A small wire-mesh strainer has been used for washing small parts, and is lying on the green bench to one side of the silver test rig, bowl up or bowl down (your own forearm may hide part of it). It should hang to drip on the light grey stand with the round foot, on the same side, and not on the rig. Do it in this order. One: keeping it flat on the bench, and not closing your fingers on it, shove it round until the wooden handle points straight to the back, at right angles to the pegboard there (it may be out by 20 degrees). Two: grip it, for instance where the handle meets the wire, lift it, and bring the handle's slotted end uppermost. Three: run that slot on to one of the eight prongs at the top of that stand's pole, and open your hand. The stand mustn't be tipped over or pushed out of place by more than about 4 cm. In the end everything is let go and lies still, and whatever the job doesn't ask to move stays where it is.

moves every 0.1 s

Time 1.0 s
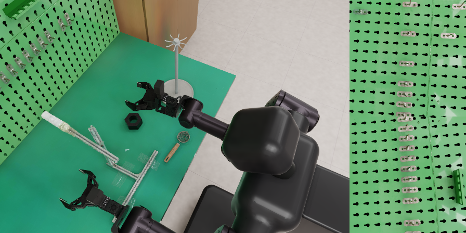C558 R445747433407496537536509593112e576748374 L396747325410493542543496590112e524752261

R509506496500498496500
R518512492501496492500
R527517489501495489500e538504518
R530520487501494487500e543501524
R531521487503493486500
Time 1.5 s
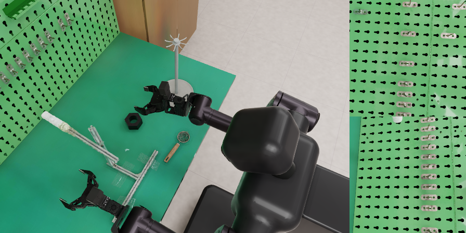C558 R456754429405512529530502595112e589749379 L396747325410493542543496590112e524752261

R531521486502493487500
R527518487501494489500e531495518
R527518489501495489500e530492520
R529520488502494487500
R526519488501494488500
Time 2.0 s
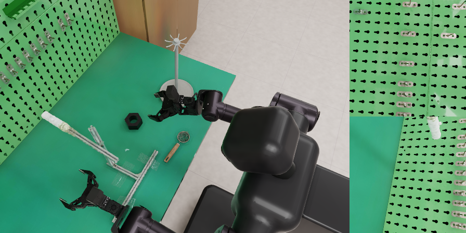C558 R469764422407532520520496598112e603746387 L396747325410493542543496590112e524752261

R525519488501493488500
R527521489501493486500
R523516492501495489500
R522516492502494488492
R525522490501493485492
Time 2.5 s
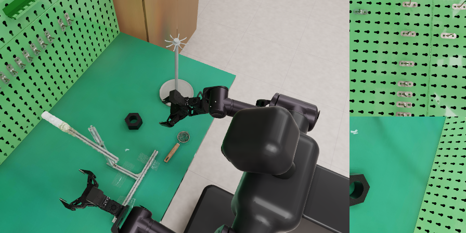C558 R482774417415552511507491599109e610743393 L396747325410493542543496590112e524752261

R518515493501494490493
R517516493501494489491
R522524491501492484493
R524525490502491483488
R523523492502491483491
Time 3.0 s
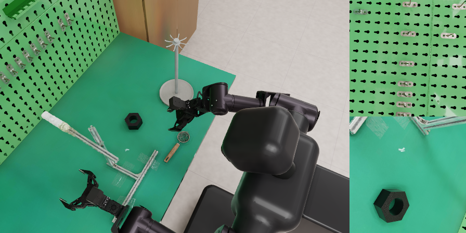C558 R493786413431572502492490599095e611738401 L396747325410493542543496590112e524752261

R523524492502491482488
R523523493502491483491
R523525493502491483488
R524525495502491483492
R522523495502492483488
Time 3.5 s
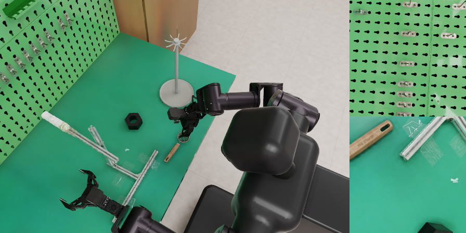C558 R506799407457590494473494596079e605732409 L396747325410493542543496590112e524752261

R519520497503493485492
R512513498502495490494
R510511499501496492493
R510511499501496492494
R509510499502497493500
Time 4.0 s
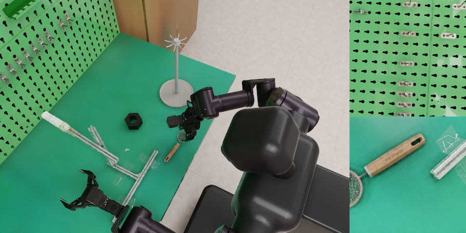C558 R513807405475596493464497593068e599730413 L396747325410493542543496590112e524752261

R506506500502498495500
R505505499500498496500
R505505499500498496500
R505505500501498497500
R505505500501498497500
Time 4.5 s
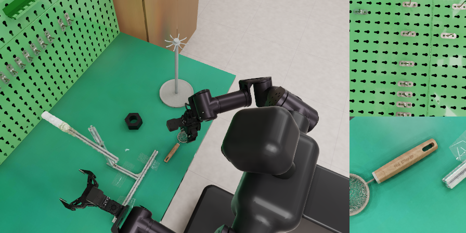C558 R515809404481598493460499592068e596729414 L396747325410493542543496590112e524752261

R506506500500498496500e493493506
R504504501501499497500e493493506
R500500504
R500500502
R502501502
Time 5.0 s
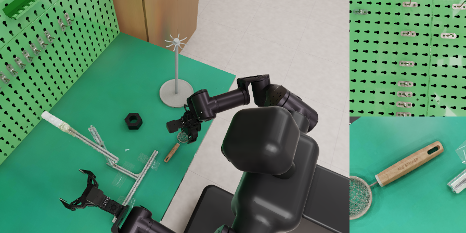C558 R516810404484599493459500591068e594727415 L396747325410493542543496590112e524752261

R502501501
hold
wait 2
R489506494
R477511488500502499500
R468513483
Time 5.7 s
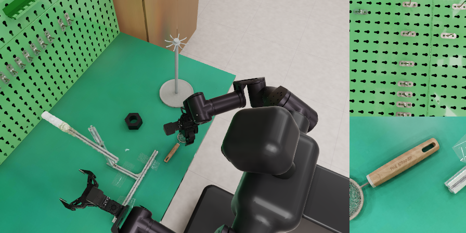C558 R512814402486599494461500592068e589729412 L396747325410493542543496590112e524752261

R466514483499502501500
R474511487
R483515492
R488521495
R494523497
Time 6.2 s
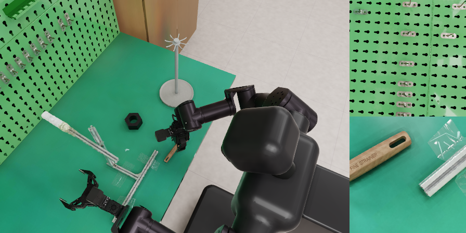C558 R503823397485599493462501593068e580734406 L396747325410493542543496590112e524752261

R498520497
R506514494501502500500
R512509489501504500500
R515504481499509500500e512511489
R516501477499512500500e514514484
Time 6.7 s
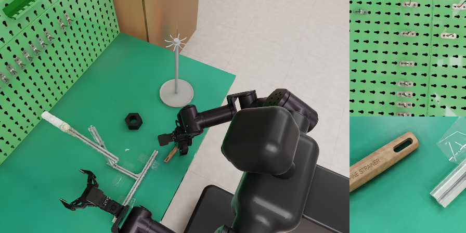C558 R507828394484599497471498596068e582738401 L396747325410493542543496590112e524752261

R509500482498513500500
R501501487498513500500
R484501490499508500500
R471501488498504500500
R463498494
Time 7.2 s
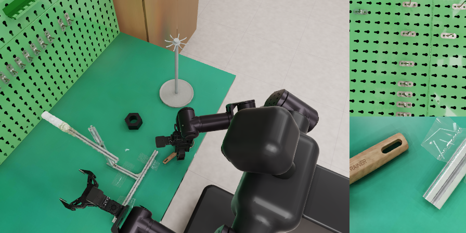C558 R503829388485599497486501599068e579742393 L396747325410493542543496590112e524752261

R463496498
R472497510501504501500
R479497520501508501500
R486498527500511501500e487490507
R489497529500512502500e491491510
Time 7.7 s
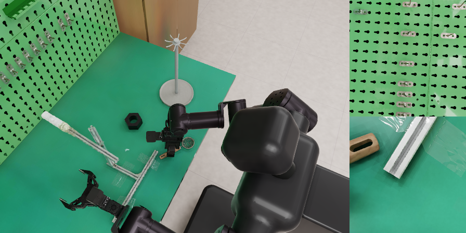C558 R492829395484599499497501600068e568739392 L396747325410493542543496590112e524752261

R493497533501512502500
R496498531501513503500
R498498529500514503500
R502500527500514503500
R503500528501515504500
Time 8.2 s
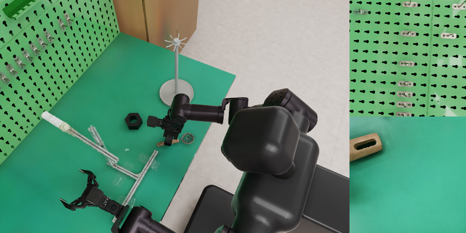C558 R491827411479598505521499598068e569738394 L396747325410493542543496590112e524752261

R505501527500516505500e512502505
R506501523500514504500e512502505
R508501525502513503500
R509500505501509503500
R509499485500505502500
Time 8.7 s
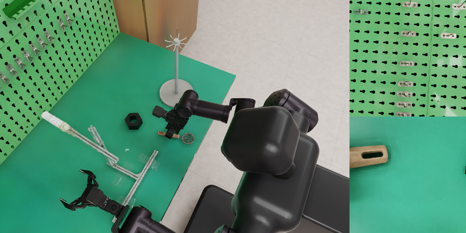C558 R494827419475596513541499591068e575740394 L396747325410493542543496590112e524752261

R514499476499503502500
R519499479499502502500e528511492
R521501484500502501500e528508496
R515501493
R512500494500501500500
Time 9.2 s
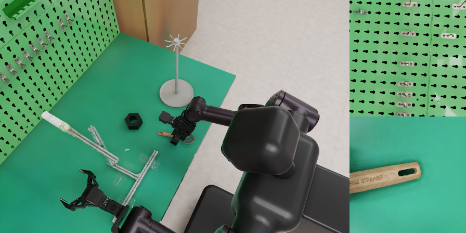C558 R501827411474596513544500590068e586745389 L396747325410493542543496590112e524752261

R510499496500502501500
R510500495
R508500495
R507499497e511499504
R507499497500501501500e511499505
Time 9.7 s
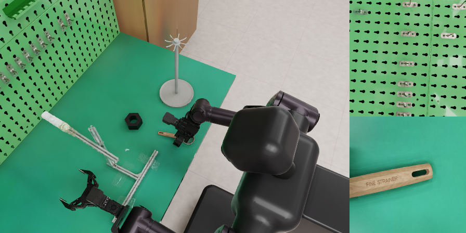C558 R505826409473595513545501589068e591746388 L396747325410493542543496590112e524752261

R508499499
R507500497501501500500
R503499498
R500499499
R499499499
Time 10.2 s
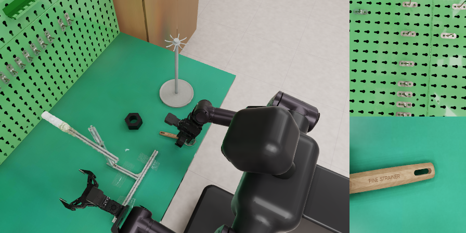C558 R508826408473595515546500589068e593746389 L396747325410493542543496590112e524752261

hold
hold
R498499500
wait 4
R496499506500495500484
R492499511500490500484
R491499518501489500477
R491499518501489500484
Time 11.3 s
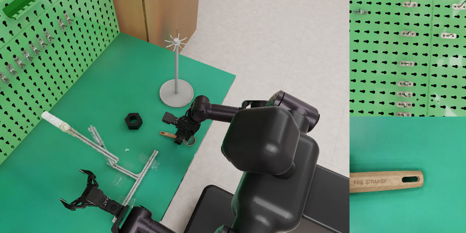C558 R504826411470595509535502594047e591743394 L396747325410493542543496590112e524752261

R495499513502493499460
R499499507502498499460
R501501501501500499468
R502502501500500499478
R502501500500500499478
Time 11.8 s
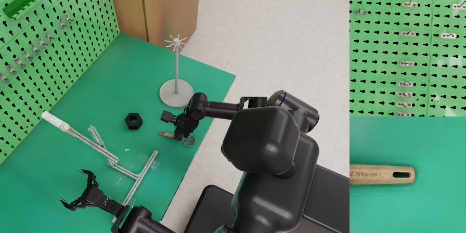C558 R503826413470595509531500595023e590741397 L396747325410493542543496590112e524752261

R503501500500500499478
R502491500502501501490
R501482500503501503490
R500472502504502507490
R502468507506504509490
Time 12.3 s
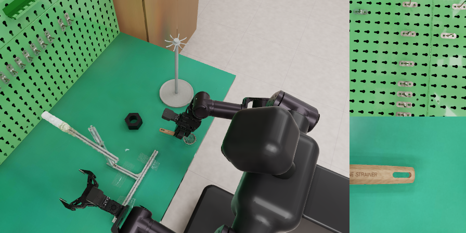C558 R503817414465592515534497594023e595742396 L396747325410493542543496590112e524752261

R505471514508505511490
R507475518509506512490
R511478522510507513490
R511478523510507513490
R512479523510506513490
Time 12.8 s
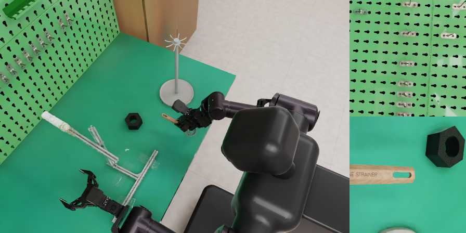C558 R505804425447577535546491589023e612742394 L396747325410493542543496590112e524752261

R511479523510506513490
R512480522510506513490
R511480522511507513490
R511480522511507513490
R511479522510506513490
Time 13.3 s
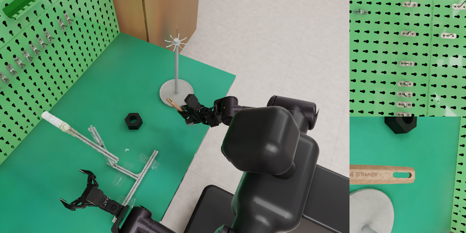C558 R509792437436554555558487580023e625740389 L396747325410493542543496590112e524752261

R510479522509506513490
R510480523510507513490
R510481523510507513490
R510481523510507513490
R510480524510507513490
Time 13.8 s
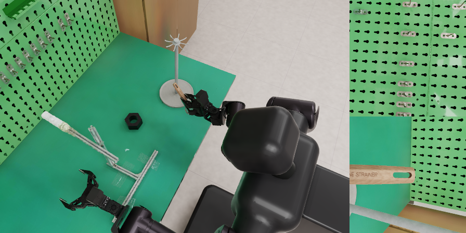C558 R513780449433525570570489571023e628741384 L396747325410493542543496590112e524752261

R510480523510507514490
R509479524510507514490
R508479524510507513490
R507477525510507514490
R507477525510507514490
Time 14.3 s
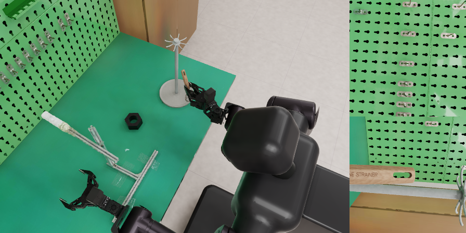C558 R518769460440495580580496560023e623744380 L396747325410493542543496590112e524752261

R506481521508506512490
R505484518507505510490
R502490511504503505490
R500496505
R500498501
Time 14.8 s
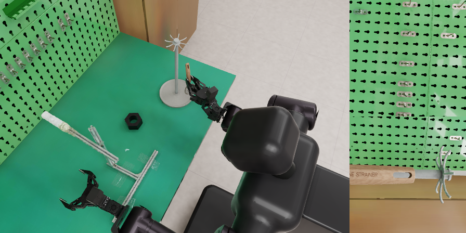C558 R519764466445483582583500556023e617746380 L396747325410493542543496590112e524752261

R500498501
R500498501
R500497501
R500498500
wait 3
R497488504503500502490
R493477507505501504490
R491468511507501505490
R489464512509501506490
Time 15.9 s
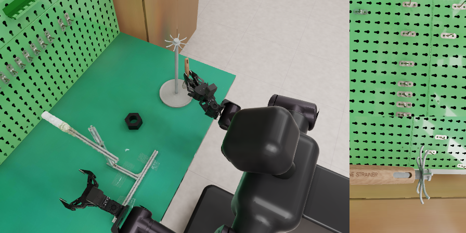C558 R517754468447473581584500555023e614747381 L396747325410493542543496590112e524752261

R490467513508501505490
R491472513505501503490
R493480512503501502490
R494485509
R497493505
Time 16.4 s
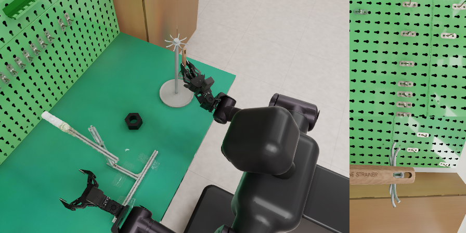C558 R513743473450465579584501554023e609746385 L396747325410493542543496590112e524752261

R500498503
R500501501
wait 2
R499502503
R498503504
R496501506
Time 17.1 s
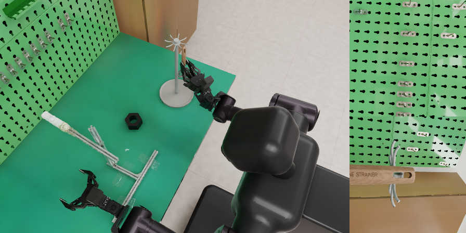C558 R512743475450465579584501554023e608746386 L396747325410493542543496590112e524752261

R494500507
R494501508
R494501508
R494501507
R495501506
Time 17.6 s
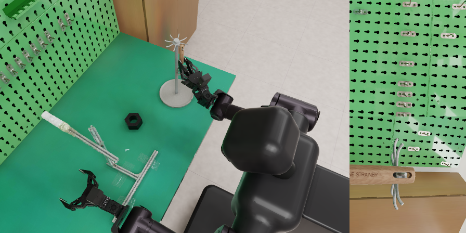C558 R510744478450465579584501553023e604746388 L396747325410493542543496590112e524752261

R495502505
R496503505
R497504504
R497505502
R498505501
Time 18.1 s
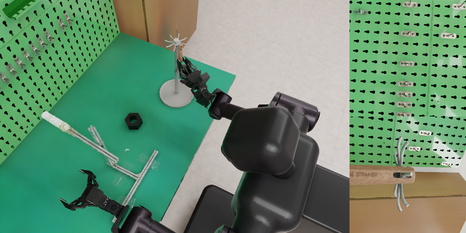C558 R509745481450465579584500554023e601746389 L396747325410493542543496590112e524752261

R499503500
hold
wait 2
R499501499500499500523
R499501499500499500523
R500500500500500499520
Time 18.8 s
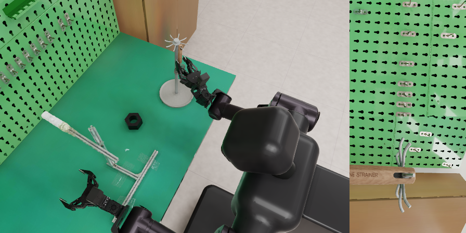C558 R508745480449465579584500554041e601746389 L396747325410493542543496590112e524752261

R500500500500500499506
hold
hold
hold
R506499492500500500505
R511497484500500500505
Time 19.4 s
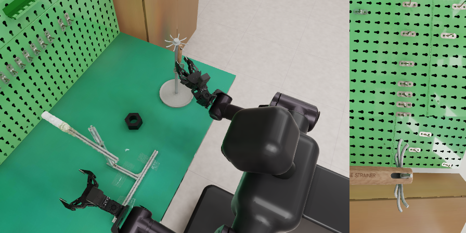C558 R509745478449465579584501554046e603746388 L396747325410493542543496590112e524752261

R516498475500500500509
R519497472500500500507
R514500480500500499505
R512500484500500499508
R512498484500500500507
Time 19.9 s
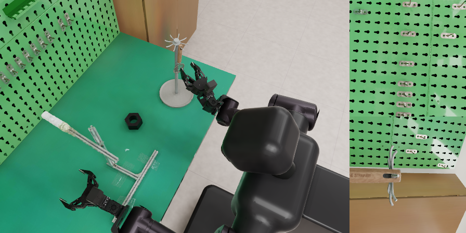C558 R516743468449465579584500554057e614746383 L396747325410493542543496590112e524752261

R511498485500500500505
R510500488
R506500493
R505500494
R505499494
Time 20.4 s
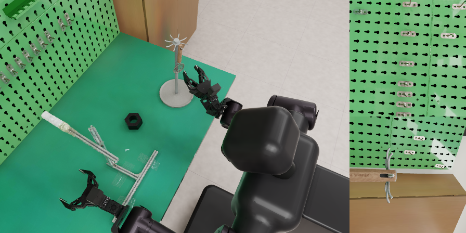C558 R519743463449465579584500555059e619746380 L396747325410493542543496590112e524752261

R505499493
R505499494
R505499494
R505500494
R504500496
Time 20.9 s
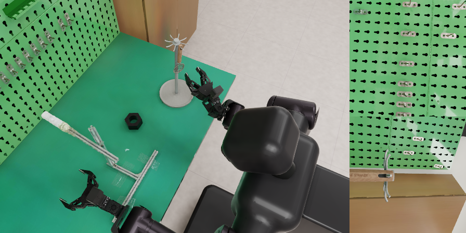C558 R521742460449465579584500555059e622745379 L396747325410493542543496590112e524752261

R502500499
hold
hold
hold
hold
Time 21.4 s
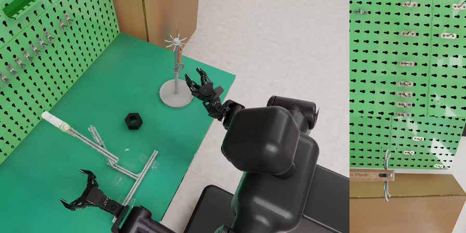C558 R522742459449465579584500554059e622745378 L396747325410493542543496590112e524752261

hold
hold
hold
hold
hold
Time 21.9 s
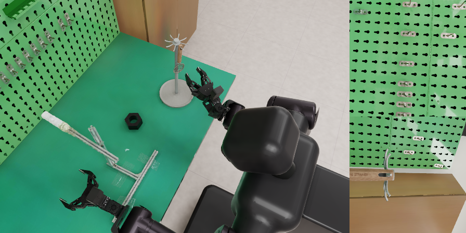C558 R522742459449465579584500554059e622745378 L396747325410493542543496590112e524752261

hold
hold
hold
hold
hold
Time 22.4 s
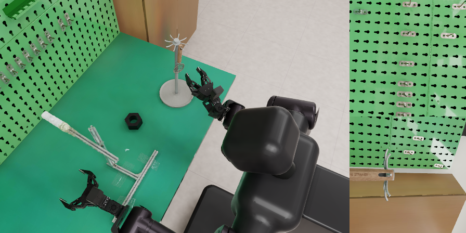C558 R522742459449465579584500554059e622745378 L396747325410493542543496590112e524752261

done
